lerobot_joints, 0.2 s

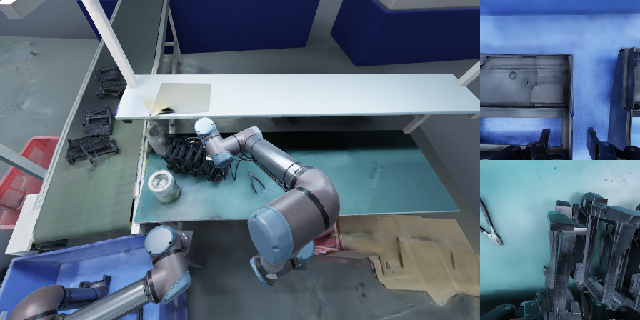R joints 122 -81 106 -126 -103 36, 447 82 193, 30 -10 -95, 10 99 -7, 43. L joints 208 -7 94 -177 -93 107, -364 694 -438, 5 1 -100, -21 98 0, 45. Camera -127 -23 1032, 53 -1 -85, 3 -100 2
{"right_j1.pos": 121.9, "right_j2.pos": -81.3, "right_j3.pos": 105.8, "right_j4.pos": -126.1, "right_j5.pos": -103.4, "right_j6.pos": 36.5, "right_grip.pos": 49, "left_j1.pos": 208.2, "left_j2.pos": -7.1, "left_j3.pos": 94.3, "left_j4.pos": -176.6, "left_j5.pos": -92.6, "left_j6.pos": 106.9, "left_grip.pos": 51}

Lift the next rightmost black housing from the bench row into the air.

{"right_j1.pos": 121.7, "right_j2.pos": -79.5, "right_j3.pos": 107.1, "right_j4.pos": -129.0, "right_j5.pos": -103.8, "right_j6.pos": 36.2, "right_grip.pos": 48, "left_j1.pos": 208.2, "left_j2.pos": -9.1, "left_j3.pos": 96.2, "left_j4.pos": -176.4, "left_j5.pos": -92.6, "left_j6.pos": 106.9, "left_grip.pos": 51}
